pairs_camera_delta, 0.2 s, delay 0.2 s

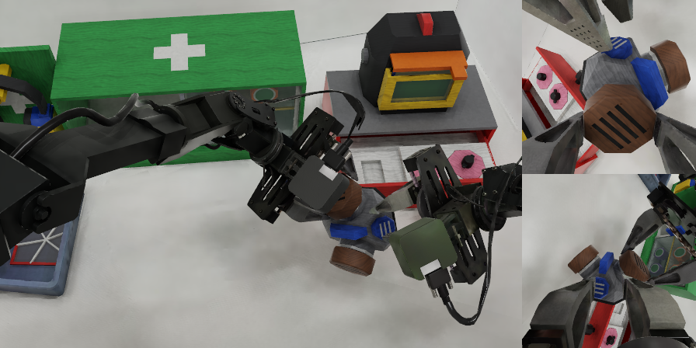R 152 59 696, -55 18 82, -41 -91 -7, 31. L 98 26 748, 68 43 60, -59 80 9, 56. Camera 826, 0 -55 -83

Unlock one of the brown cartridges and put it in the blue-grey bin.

R: position x=-9 y=+6 z=+15 rotation rx=+0.3 ry=-2.0 rz=+2.5 grip=+1 | L: position x=+0 y=-1 z=+0 rotation rx=+0.1 ry=+0.2 rz=+0.0 grip=-41
